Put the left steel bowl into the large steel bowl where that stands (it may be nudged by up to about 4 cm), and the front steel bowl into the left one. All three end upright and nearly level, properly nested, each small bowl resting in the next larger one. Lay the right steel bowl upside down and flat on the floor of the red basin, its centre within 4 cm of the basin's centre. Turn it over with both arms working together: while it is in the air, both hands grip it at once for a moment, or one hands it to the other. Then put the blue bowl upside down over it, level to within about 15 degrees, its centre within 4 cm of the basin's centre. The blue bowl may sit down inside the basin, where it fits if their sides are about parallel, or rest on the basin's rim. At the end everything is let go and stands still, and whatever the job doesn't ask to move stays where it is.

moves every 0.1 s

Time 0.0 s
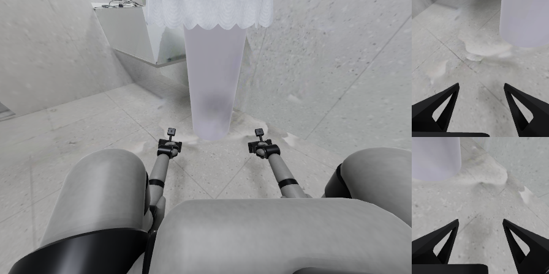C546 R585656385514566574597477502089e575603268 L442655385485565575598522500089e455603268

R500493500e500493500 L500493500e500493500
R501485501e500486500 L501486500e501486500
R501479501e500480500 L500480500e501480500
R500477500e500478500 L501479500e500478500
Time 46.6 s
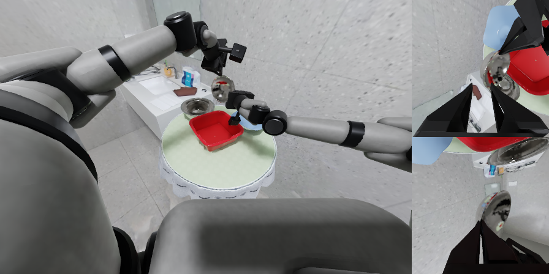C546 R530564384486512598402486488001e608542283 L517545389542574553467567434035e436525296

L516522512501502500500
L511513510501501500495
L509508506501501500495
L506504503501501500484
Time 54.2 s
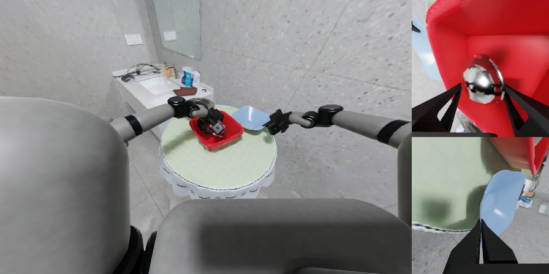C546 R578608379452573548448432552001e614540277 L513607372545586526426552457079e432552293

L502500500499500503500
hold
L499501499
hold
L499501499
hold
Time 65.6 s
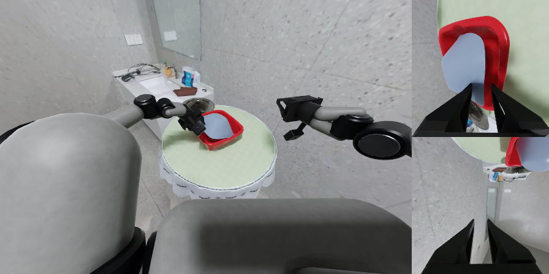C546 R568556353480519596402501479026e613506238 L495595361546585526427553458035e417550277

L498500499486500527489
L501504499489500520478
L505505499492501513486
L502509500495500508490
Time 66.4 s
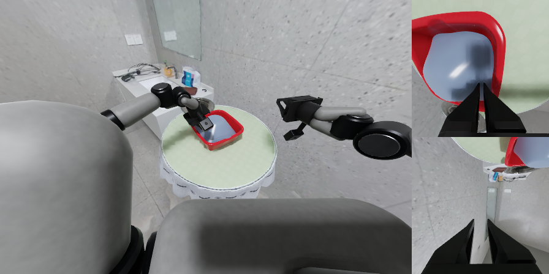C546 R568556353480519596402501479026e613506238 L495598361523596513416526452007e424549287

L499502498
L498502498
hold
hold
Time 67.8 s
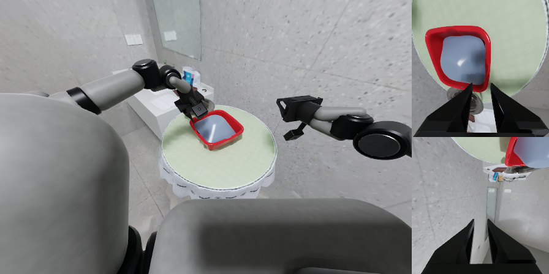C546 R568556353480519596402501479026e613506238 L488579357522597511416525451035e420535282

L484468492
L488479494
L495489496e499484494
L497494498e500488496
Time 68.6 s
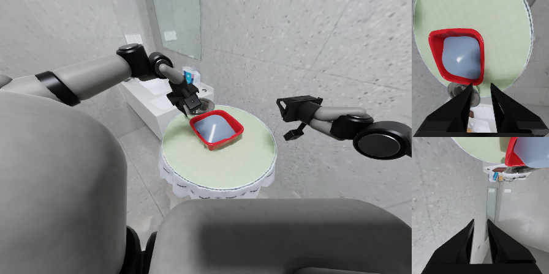C546 R568556353480519596402501479026e613506238 L484573355520597511416523451035e418528278

L501497500
L501497500
hold
hold
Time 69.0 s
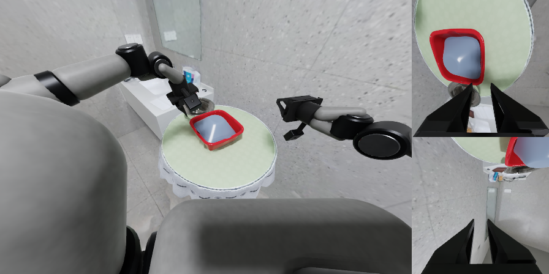C546 R568556353480519596402501479026e613506238 L484572355521597511416524451035e418528278

hold
hold
hold
hold
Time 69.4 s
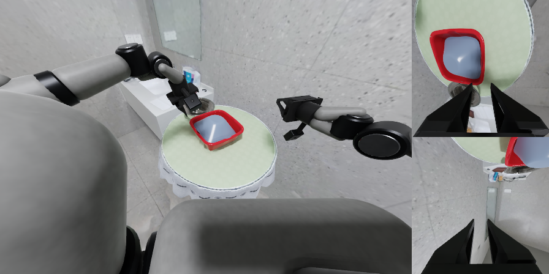C546 R568556353480519596402501479026e613506238 L484572355521597511416524451035e418528278

hold
hold
hold
hold
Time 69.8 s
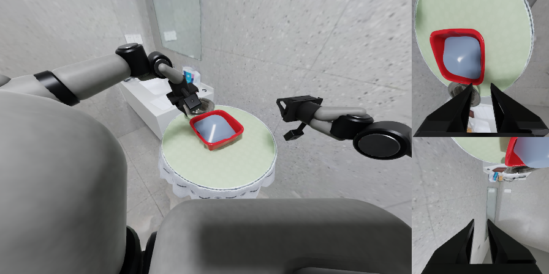C546 R568556353480519596402501479026e613506238 L484572355521597511416524451035e418528278

hold
hold
hold
hold
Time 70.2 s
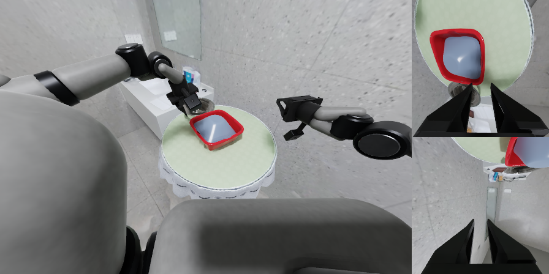C546 R568556353480519596402501479026e613506238 L484572355521597511416524451035e418528278

done
